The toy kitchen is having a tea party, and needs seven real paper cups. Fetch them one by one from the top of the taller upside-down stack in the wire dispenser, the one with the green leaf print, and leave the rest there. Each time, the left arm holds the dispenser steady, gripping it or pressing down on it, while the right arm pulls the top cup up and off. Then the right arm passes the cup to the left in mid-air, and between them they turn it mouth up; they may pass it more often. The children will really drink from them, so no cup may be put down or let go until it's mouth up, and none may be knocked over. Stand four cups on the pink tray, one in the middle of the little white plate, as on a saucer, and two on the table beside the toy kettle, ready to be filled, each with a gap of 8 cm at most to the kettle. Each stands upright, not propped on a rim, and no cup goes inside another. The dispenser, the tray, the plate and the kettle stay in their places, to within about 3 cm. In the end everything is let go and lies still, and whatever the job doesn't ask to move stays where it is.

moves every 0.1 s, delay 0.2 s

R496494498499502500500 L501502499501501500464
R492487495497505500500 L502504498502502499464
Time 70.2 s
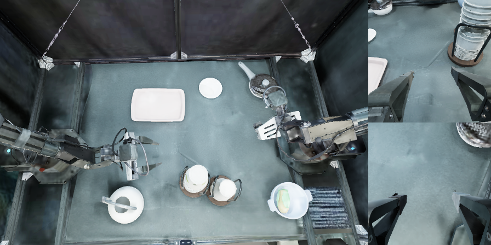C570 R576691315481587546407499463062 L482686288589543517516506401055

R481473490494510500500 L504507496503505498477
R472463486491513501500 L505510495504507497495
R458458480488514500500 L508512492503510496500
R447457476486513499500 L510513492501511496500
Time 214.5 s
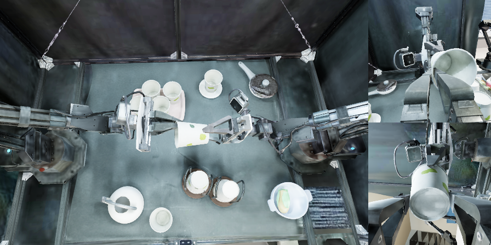C570 R511644290402482497518402503049 L500638300599484498497499400001

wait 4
R500500500500500500514
R500500499500500500513
R500500500500500500509
hold
R500500498
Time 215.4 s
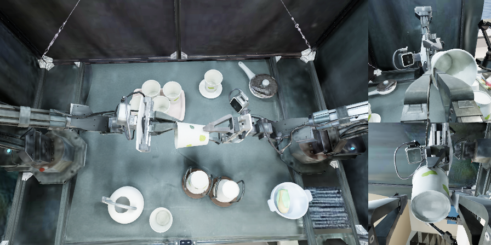C570 R511643290402482498518402503061 L500638300599484497497500400001

R500500498
R500500498
R506501498
R512502499
R525504499500500499500 L494501499501499503499
R535505499500500497500 L488502498501497506499
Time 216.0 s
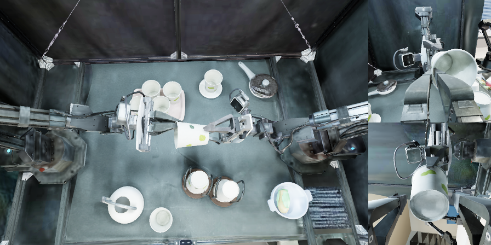C570 R514644290402482498518402503061 L500638300599484497497500400001

R535504500500500490500 L481509495502496513499
R530504500500500484500 L476518492502496519499
R524504501500500479500 L474529488503497528499
R520505501500500477500 L474536485503497533499
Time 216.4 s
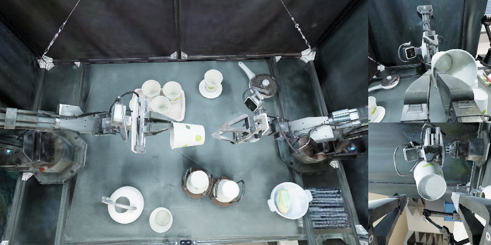C570 R524644290400491498509400502061 L495638298600495501501501400001

R517502502500501476500 L474543482502499538499
R517499502501501475500 L474544480500501541499
R518497501501501475500 L474544481500502544499
R520497500500500474500 L473545480500504546499
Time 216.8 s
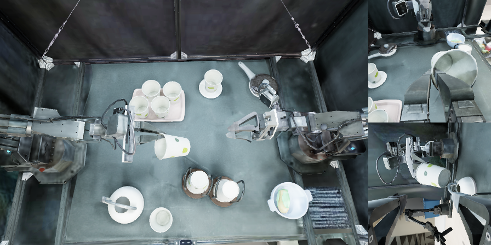C570 R532646291402520499480402501061 L487651292593538503502503400001

R520498497499499475500 L472553478499506549499
R520498498498499477500 L471560476497507552499
R517498499499500481500 L476559480497507542499
R515497500499500484500 L482556485497506532499
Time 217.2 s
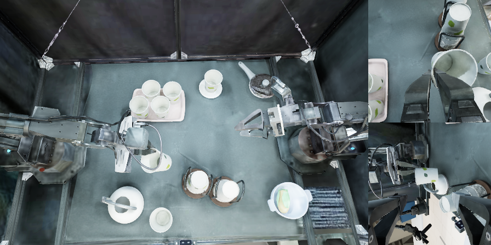C570 R541647291413549499451413500061 L479668284557582496495499400001

R510497500499500488500 L491547492498503517499
R506498500499500491500 L496541496499501509499
R501498501500500495500 L498530499500501503499
R498498500 L496525500
